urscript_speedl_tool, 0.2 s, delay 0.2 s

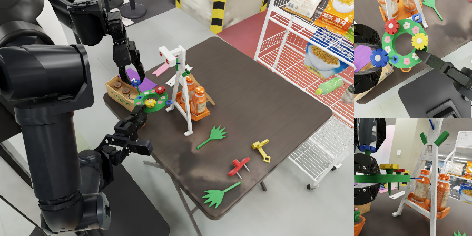R -126 812 699, 40 12 91, 16 97 -20, 16. L -163 749 782, 14 99 -2, -98 14 -15, 40. Camera 820, 0 78 63, 100 0 0

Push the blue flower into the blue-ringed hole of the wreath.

speedl(in_tool([0.000, 0.000, 0.000, 0.00, 0.00, 0.00]), a=5) # right
rq_move(255) # right
speedl(in_tool([0.000, 0.003, 0.006, -0.03, 0.00, -0.05]), a=5) # left
rq_move(255) # left
